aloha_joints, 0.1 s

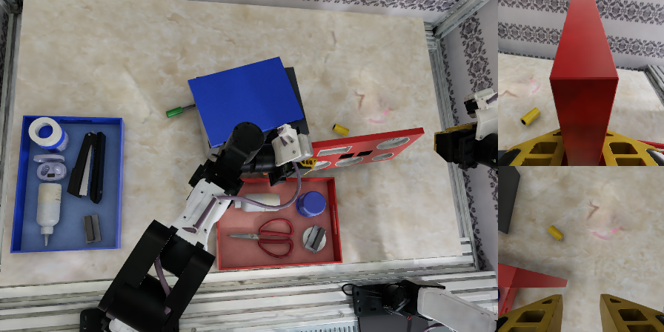R joints -8 80 87 -65 -13 -21, 336 -312 267, 53 15 -83, 29 -96 2, 24. L joints -31 109 56 41 52 3, 319 -68 170, 6 -99 -14, -99 -8 11, 13. Camera 153 202 860, 20 -19 -96, -5 -98 19
[-0.545, 1.896, 0.970, 0.715, 0.906, 0.060, 0.14, -0.138, 1.398, 1.520, -1.143, -0.231, -0.375, 0.26]

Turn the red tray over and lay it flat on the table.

[-0.542, 1.895, 1.001, 0.681, 0.936, -0.498, 0.00, 0.013, 1.318, 1.417, -1.076, -0.138, -0.223, 0.26]
